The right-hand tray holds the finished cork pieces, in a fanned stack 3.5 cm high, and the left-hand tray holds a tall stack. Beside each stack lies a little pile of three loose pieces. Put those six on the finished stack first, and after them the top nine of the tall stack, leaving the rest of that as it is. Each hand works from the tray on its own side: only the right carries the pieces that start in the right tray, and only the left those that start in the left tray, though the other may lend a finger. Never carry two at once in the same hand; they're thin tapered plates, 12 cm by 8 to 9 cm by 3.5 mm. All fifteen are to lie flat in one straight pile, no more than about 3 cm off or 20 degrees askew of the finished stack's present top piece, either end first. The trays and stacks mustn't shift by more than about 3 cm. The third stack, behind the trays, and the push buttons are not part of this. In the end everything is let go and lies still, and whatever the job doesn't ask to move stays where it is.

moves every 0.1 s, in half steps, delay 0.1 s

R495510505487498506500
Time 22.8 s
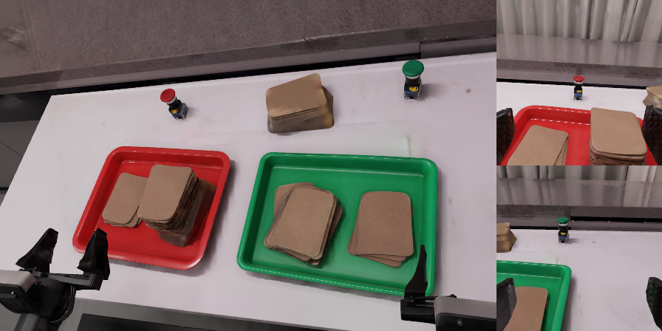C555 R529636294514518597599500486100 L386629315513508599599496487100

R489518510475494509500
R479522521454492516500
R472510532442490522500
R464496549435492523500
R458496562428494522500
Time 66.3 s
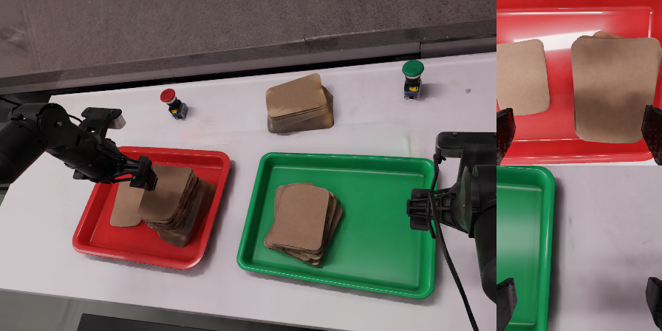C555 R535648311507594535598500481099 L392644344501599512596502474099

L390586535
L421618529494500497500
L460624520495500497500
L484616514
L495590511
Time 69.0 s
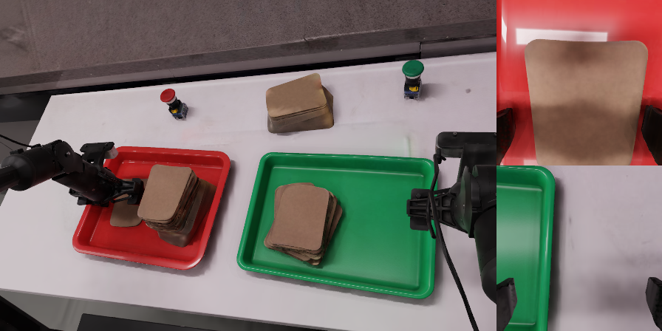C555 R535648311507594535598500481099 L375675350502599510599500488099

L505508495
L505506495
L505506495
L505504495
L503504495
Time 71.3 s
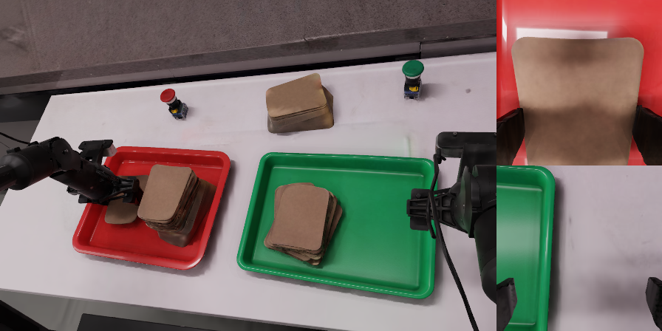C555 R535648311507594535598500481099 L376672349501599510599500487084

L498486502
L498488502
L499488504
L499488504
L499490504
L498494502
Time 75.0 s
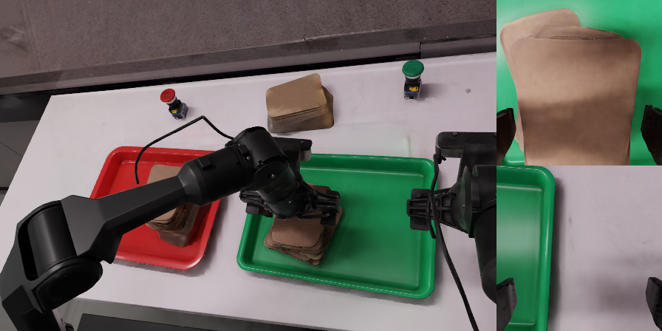C555 R535648311507594535598500481099 L473663324503600508596500473099

hold
hold
hold
hold
hold
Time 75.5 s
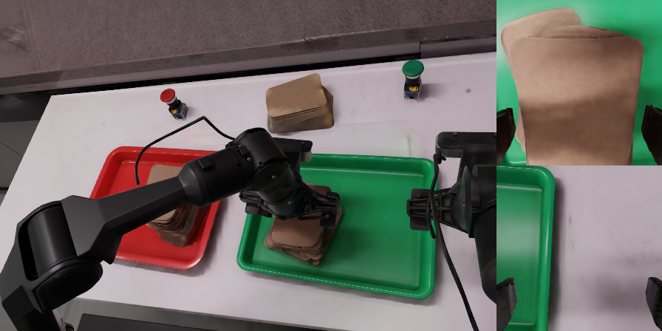C555 R535648311507594535598500481099 L472664324502600508596500471099

hold
L502496502
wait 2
L494478503
L488458504
L455438512502498498500
L424426521502496500500
L385434530502494502500
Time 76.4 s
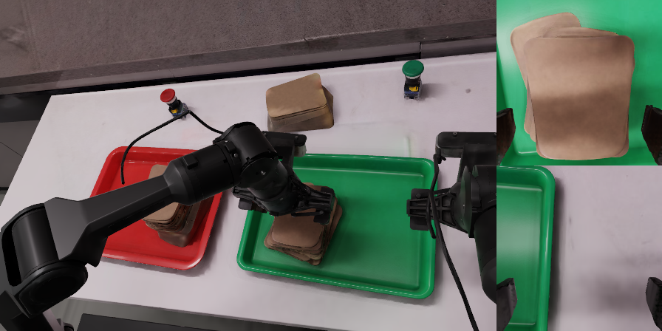C555 R535648311507594535598500481099 L468654325505599511595498470099

L362448535503492504500
L348468537503494504500
L346480539503494504500
L346492541
L350502543502496500500
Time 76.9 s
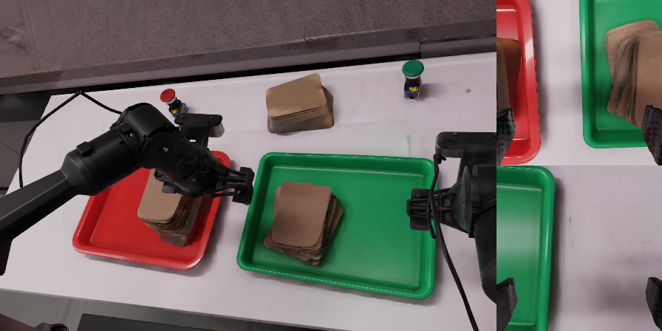C555 R535648311507594535598500481099 L441644331503599514596500473099

L364512541502496500500
L378520537
L403530531500496498500
L421536529
L451540523
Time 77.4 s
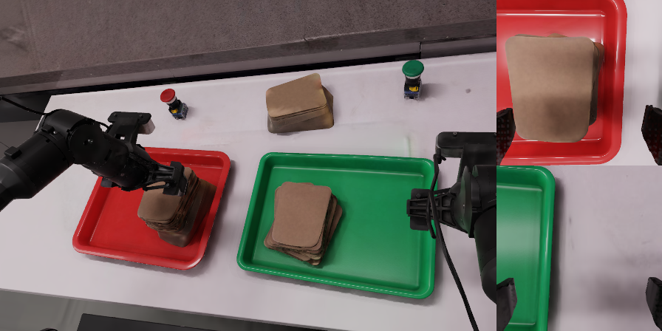C555 R535648311507594535598500481099 L411644338503598517597502475099

L470540520
L488532514
L497526508
L503524506496496499500
L503524504496496499500
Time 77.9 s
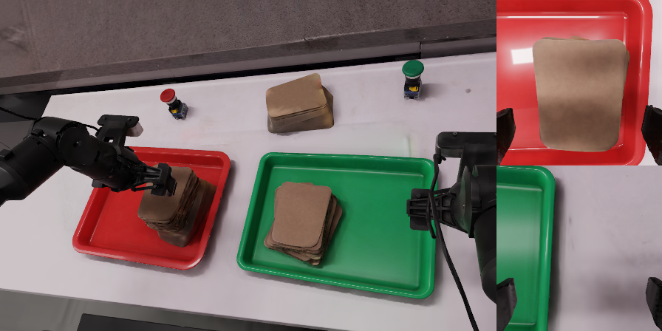C555 R535648311507594535598500481099 L407647340503598518597501474099

L503522504494496499500
L503522506494496499500
L503518504496496499500
L503512504
L502504502
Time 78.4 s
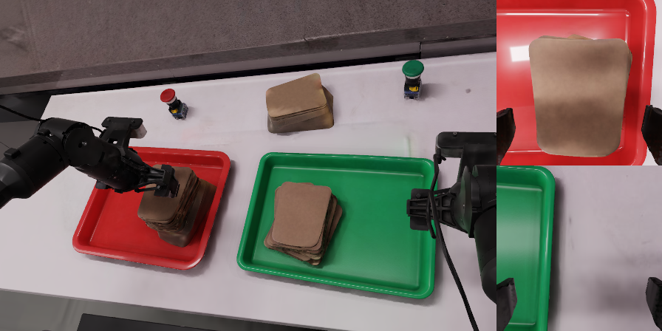C555 R535648311507594535598500481099 L407649341503598517597501475099

hold
hold
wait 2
L500514500
L500526502
L500532502
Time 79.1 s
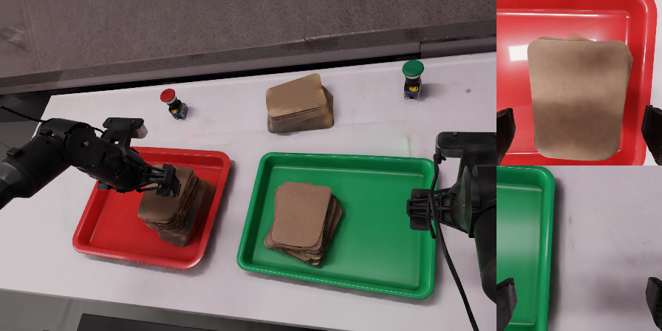C555 R535648311507594535598500481099 L408651341504599517597500476099

L500532502
L500524502
L500516502
L500510502
L500506500
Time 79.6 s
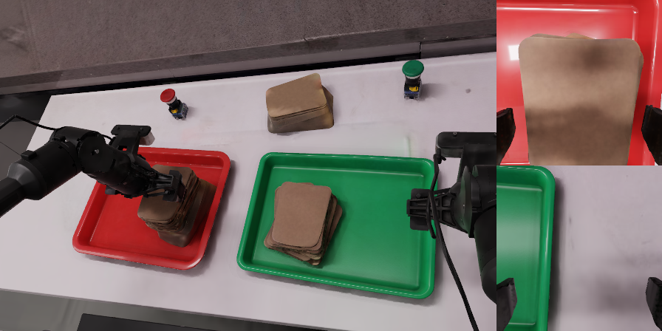C555 R535648311507594535598500481099 L408656341504599516597500476099

L500504500
L502504500
hold
hold
hold
